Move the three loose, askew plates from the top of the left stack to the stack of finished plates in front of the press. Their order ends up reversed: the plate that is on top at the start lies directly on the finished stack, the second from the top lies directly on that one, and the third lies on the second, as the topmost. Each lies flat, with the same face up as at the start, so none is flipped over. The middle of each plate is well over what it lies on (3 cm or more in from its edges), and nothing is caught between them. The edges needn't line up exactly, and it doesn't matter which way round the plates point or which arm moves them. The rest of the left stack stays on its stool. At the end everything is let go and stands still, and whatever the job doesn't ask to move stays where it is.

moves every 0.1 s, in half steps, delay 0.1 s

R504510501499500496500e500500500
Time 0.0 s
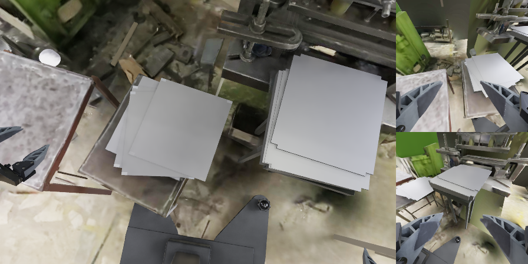C576 R599646225484556581598500519080e550624124 L404647288543559569585501447079e408635175

R513536505495500489500e498502500
R523568511493502477500e497502503
R525594519491500467500e495504503
R514610526492494463500e493506504
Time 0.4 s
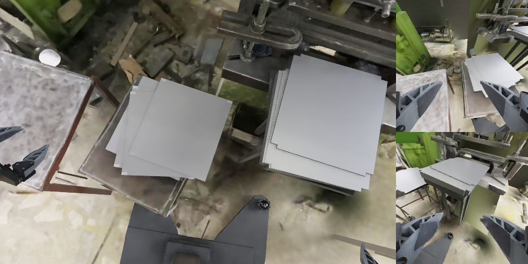C576 R604658228496561579597483518080e549624124 L404647288543559569585501447079e408635175

R495616532495486458500e493506504
R470612541498478455500e491506504
R437604549505470458500e489506505
R401590552510462463500e489506505
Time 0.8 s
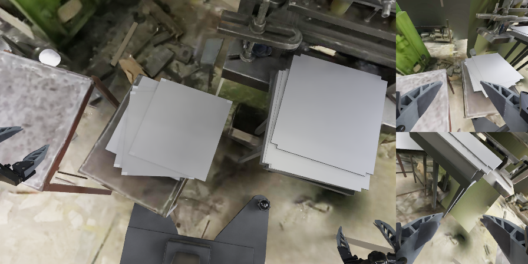C576 R601679236507560580581450531080e548625125 L404647288543559569585501447079e408635175

R370574551516456470500e489506505
R348556546520452477500e489506505
R341544533520456487500e491504504
R349528521520460496500e490504502
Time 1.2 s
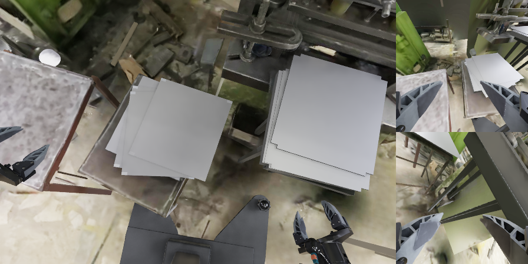C576 R573691246490548587556431545080e546626126 L404647288543559569585501447079e408635175

R379518508514468499500e492502502
R427510502508482500500e496502501
R469506499502494502500e498500500
R491504498
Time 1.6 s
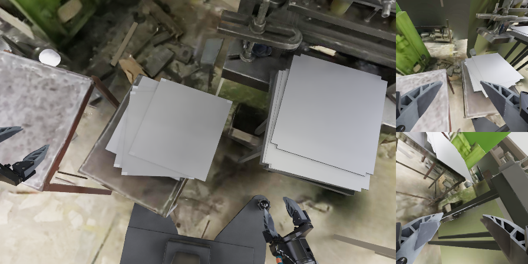C576 R557693247477542588549427548080e545627126 L404647288543559569585501447079e408635175

hold
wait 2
R495506505500498500500e501504506
R489512523505496495500e506514519
R479516552512492489500e511526541
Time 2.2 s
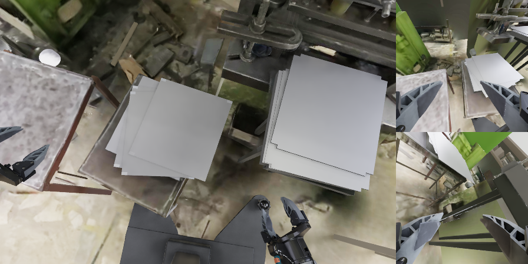C576 R556694249477541588548426547080e545628129 L404647288543559569585501447079e408635175

R463522574517486486500e518536562
R448522591523478483500e521542579
R434520600524472480500e527540594
R424512603528466478500e529536606
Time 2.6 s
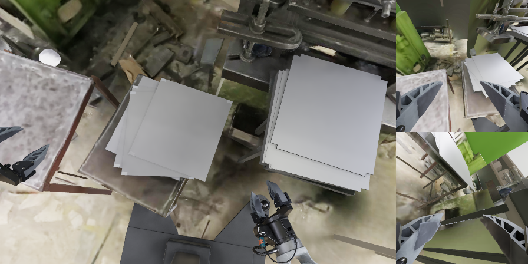C576 R545699265469531590531414541080e549635142 L404647288543559569585501447079e408635175

R417506596529460475500e531528614
R420504585527458476500e532518616
R428500571525456476500e531508614
R441500556523456476500e528498609
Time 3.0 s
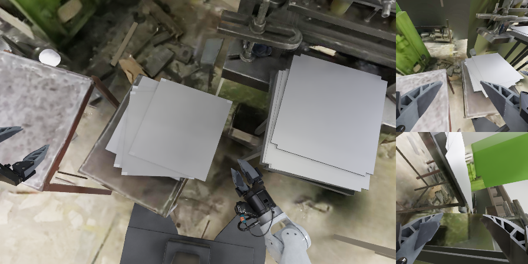C576 R528701281447521582504404527080e554639163 L404647288543559569585501447079e408635175

R460500542518460480500e525490597
R477502527513466483500e521486579
R490500519509476486500e517486560
R499500513506486490500e512490534
